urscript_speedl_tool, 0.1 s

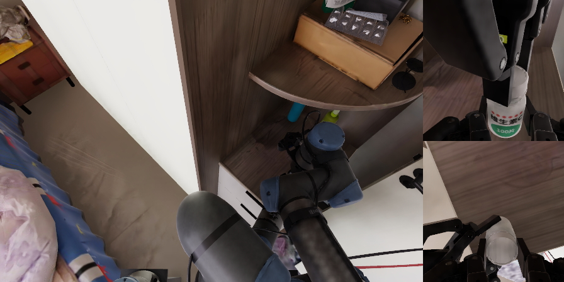R 276 832 284, 0 100 -1, 89 0 46, 34. L 275 877 284, 51 38 77, 84 0 -55, 37. Camera 985, 0 89 46, 100 0 0

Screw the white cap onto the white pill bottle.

speedl(in_tool([0.000, 0.001, 0.007, 0.00, 0.00, 1.03]), a=5) # right
rq_move(254) # right
speedl(in_tool([0.000, 0.000, 0.000, 0.00, 0.00, 0.00]), a=5) # left
rq_move(255) # left
